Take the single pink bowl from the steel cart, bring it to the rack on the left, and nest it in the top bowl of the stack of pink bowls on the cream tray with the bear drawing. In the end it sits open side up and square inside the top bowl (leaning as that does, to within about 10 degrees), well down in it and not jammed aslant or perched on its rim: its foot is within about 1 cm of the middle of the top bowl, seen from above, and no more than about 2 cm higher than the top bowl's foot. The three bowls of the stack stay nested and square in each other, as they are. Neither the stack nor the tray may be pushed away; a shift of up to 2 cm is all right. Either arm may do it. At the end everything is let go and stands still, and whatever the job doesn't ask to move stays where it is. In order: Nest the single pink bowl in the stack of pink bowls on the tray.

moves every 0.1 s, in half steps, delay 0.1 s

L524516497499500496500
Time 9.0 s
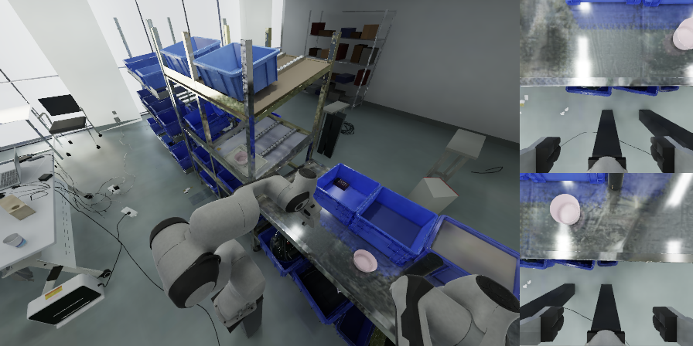C543 R630687278501600501567500426078e539616199 L548688372499600501565501424079e458615296

L547532496499500493500
L573548492498500489492
L587566487495498488492
L584568487492496491500
L586572489492496491500
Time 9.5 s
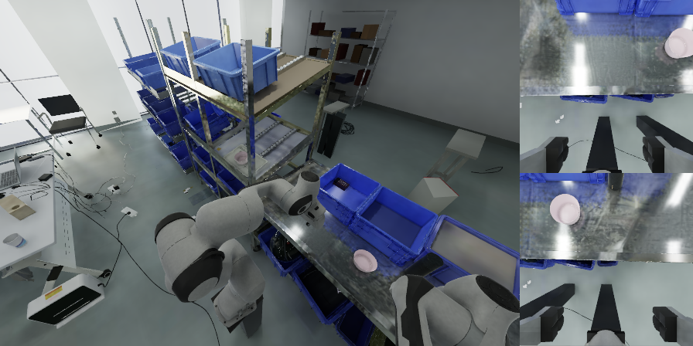C543 R630687278501600501567500426078e539616199 L556691372506600503564498423067e461614299

L589570489492496491500
L581564490495496491500
L586564489495496491494
L589564489494496490494
L584558490494496490500
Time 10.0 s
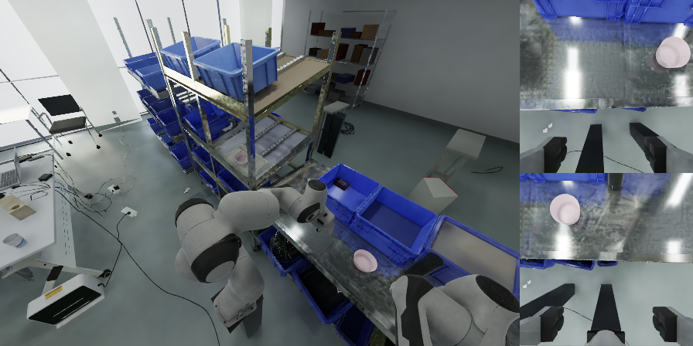C543 R630687278501600501567500426078e539616199 L570702370512599501564493423062e471610307

L588560492492496491500
L591562492494496490500
L588558492494496490500
L591562492494496490495
L594564492494496490495
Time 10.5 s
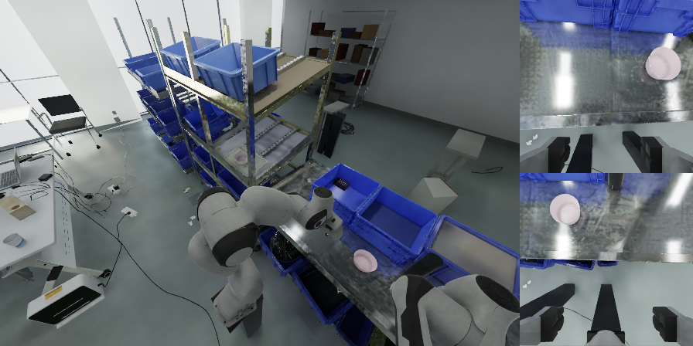C543 R630687278501600501567500426078e539616199 L583711369520598500564487424061e482608315

L588560494494496490500
L590564493494498490500
L593566493494498490500
L587562493494500490500
L591566495495500488494
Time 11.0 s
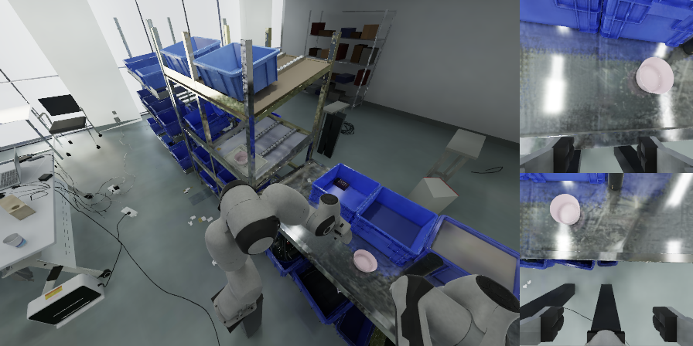C543 R630687278501600501567500426078e539616199 L597719367527596498564481426055e496609323

L594568495495502488494
L587564496496502490500
L588566494496500490500
L591566495496500490500
L587562496498500489500
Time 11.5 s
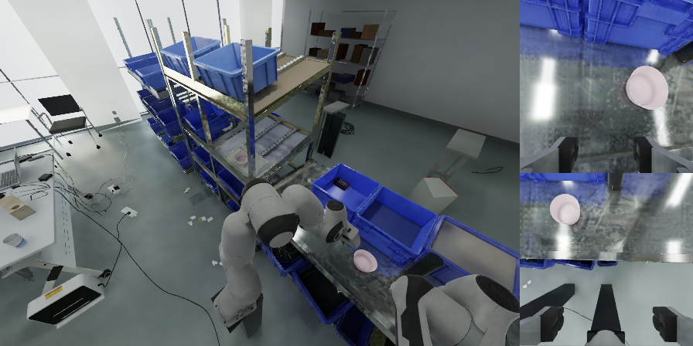C543 R630687278501600501567500426078e539616199 L611728366533594496563475426047e511613329

L587564496497500487495
L584562496497500487495
L575558498496500490500
L565552501498500491505
L555544505496500493500
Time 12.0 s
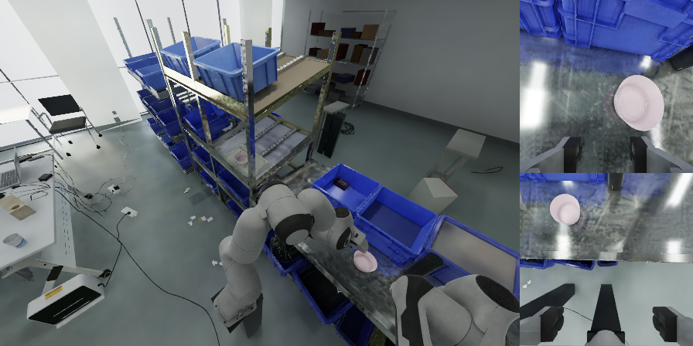C543 R630687278501600501567500426078e539616199 L624737364539592495561470426040e523619334

L545536506498498494500
L538530504498498494500
L532526504498498494500
L530526501498500494500
L528526502
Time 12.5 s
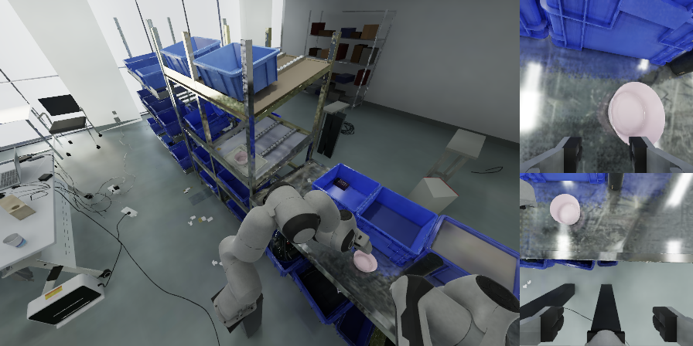C543 R630687278501600501567500426078e539616199 L630741364541591495560468427040e529624337

L527526503499500496500
L525526504
L521522503
L515518502
L513516502
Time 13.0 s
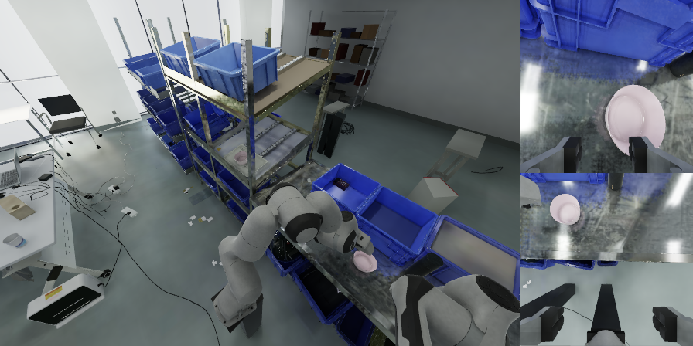C543 R630687278501600501567500426078e539616199 L633743364542590494560467427040e531626338

L510514502
L510514502
L508514501
L507514502
L507510502
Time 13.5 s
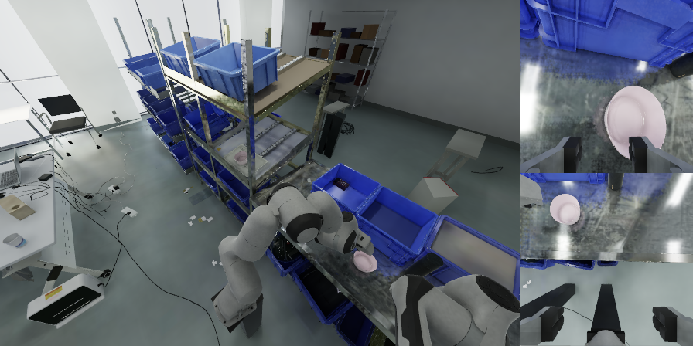C543 R630687278501600501567500426078e539616199 L634744364543590494559467427040e532626339

L503506503
L503500503
hold
L499494498
L497496497
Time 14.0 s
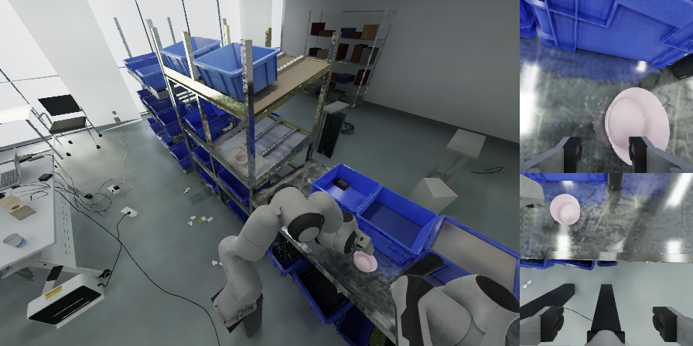C543 R630687278501600501567500426078e539616199 L635745364543590494559466427040e534628340

L497496497
L496498498
L496498498
L496498498
L496498498
L505514496499500498495
L513532494499500498495
L522548494502500499494
L527558498
L530558501
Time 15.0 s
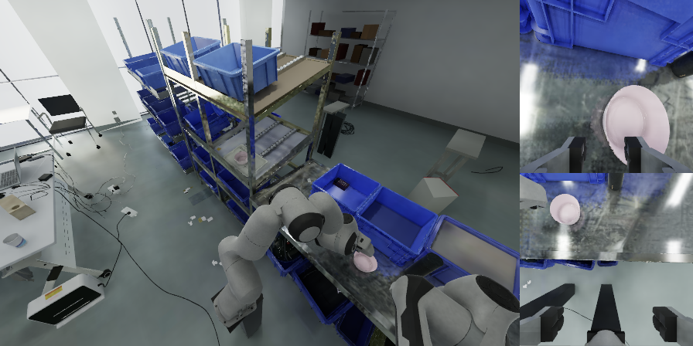C543 R630687278501600501567500426078e539616199 L635748363544590494559466427033e535629340

L531550499
L531542499
L526528499
L523524499502500499495
L523522499502500499495
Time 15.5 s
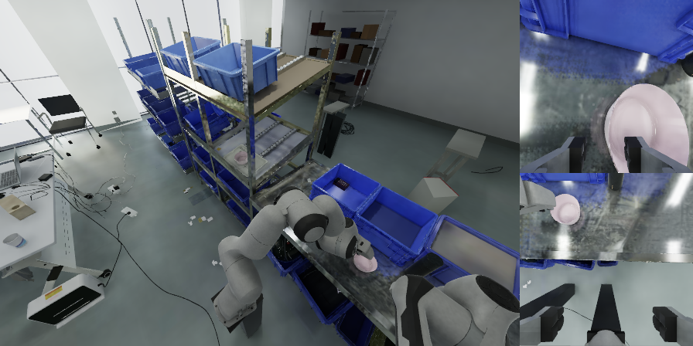C543 R630687278501600501567500426078e539616199 L638755363544590494560466427032e539634343

L521524497
L521526497502502499505
L521526497
L518522500
L516516500
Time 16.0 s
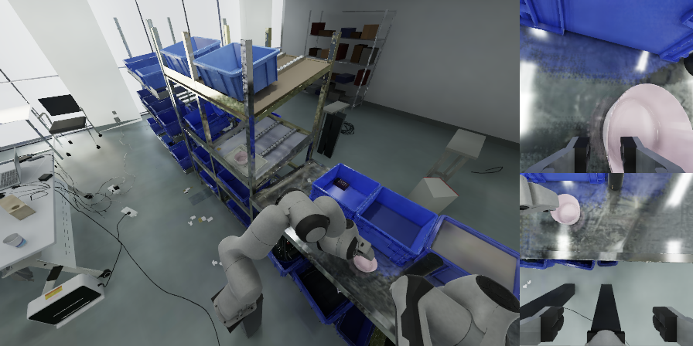C543 R630687278501600501567500426078e539616199 L639757362544590493560465428026e541636343

L514512501
L511508501
L511508501503500500494
L511508501503500500494
L510508499503500500487
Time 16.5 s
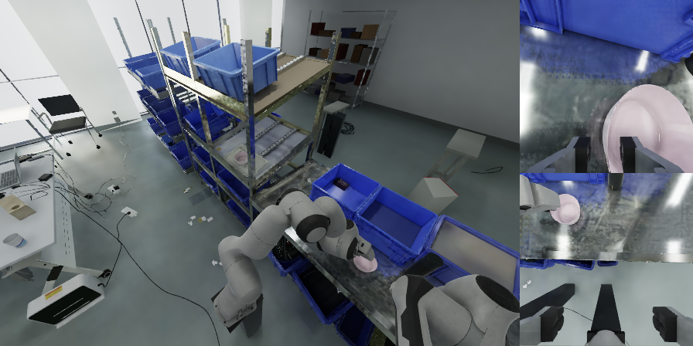C543 R630687278501600501567500426078e539616199 L640758362544590493559465428019e542637344

L507508502503500500492
L503506503503500500490
L501504504501500502496
L498504504
L497504503
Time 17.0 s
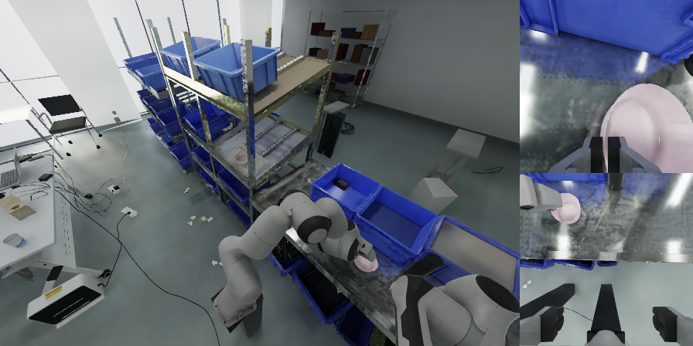C543 R630687278501600501567500426078e539616199 L642758362545589494559466427004e543638343

L496504501498500501504
L497504500
L496504498
L496504498
L496504498
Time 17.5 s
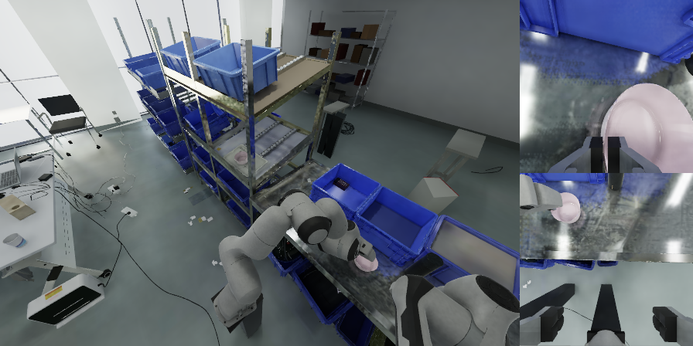C543 R630687278501600501567500426078e539616199 L642758362544589494559466427004e543638343

L496504498
L496504498
L496504498
L496504498
L496504498
L496504498
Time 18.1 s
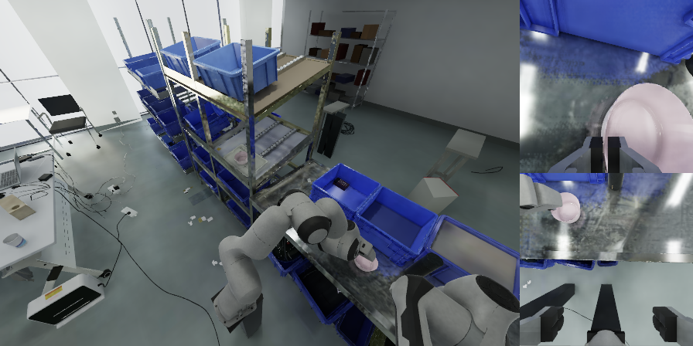C543 R630687278501600501567500426078e539616199 L642758362544589494559466427004e543638343

L496504498
L496504498
L496502498
L496502498
L487476503
L478450506501498502500
L452420518501492502500
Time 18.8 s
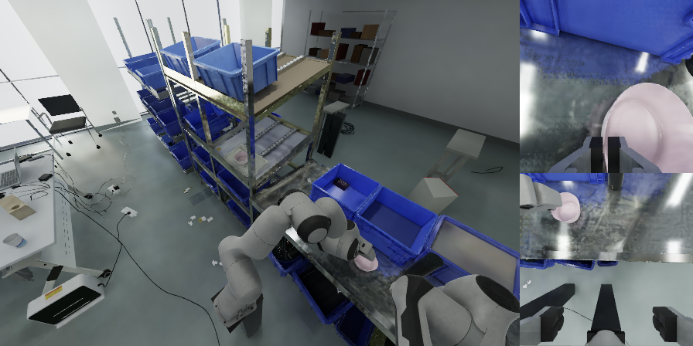C543 R630687278501600501567500426078e539616199 L642758363544589494559465427004e542638344

L429390531501486502500
L408386538501480502500
L400390540500478500500
L400404534502478499500
L400422532500476497500
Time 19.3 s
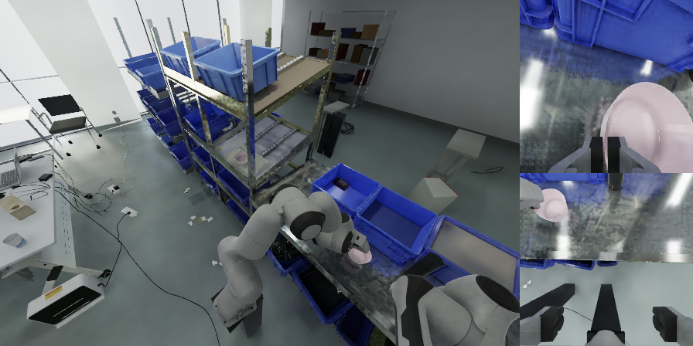C543 R630687278501600501567500426078e539616199 L631750369542591497566467433003e534630342

L402432528500474497500
L409438527499474496500
L410438528502474496500
L409438532503474495500
L411438532503474495500
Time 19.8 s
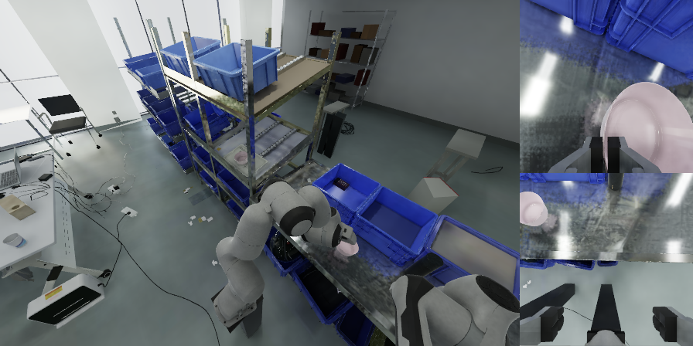C543 R630687278501600501567500426078e539616199 L616746376540592500575467442003e525623341

L409438532505474493500
L407440534505474493500
L411440532506476495500
L409442532506476495500
L407442534506476495500
